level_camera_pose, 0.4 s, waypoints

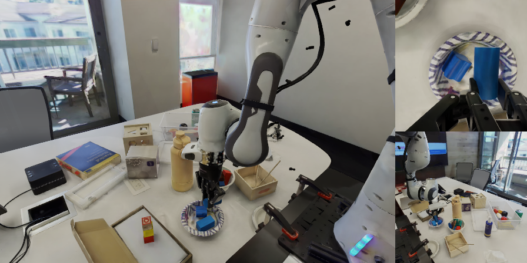R 47 544 515, -1 100 -6, 51 -4 -86, 29. Camera 648, 1 47 88, 100 -2 0
R512636379499600494551496414029

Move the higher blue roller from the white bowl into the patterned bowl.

R511639379497600496551498414000
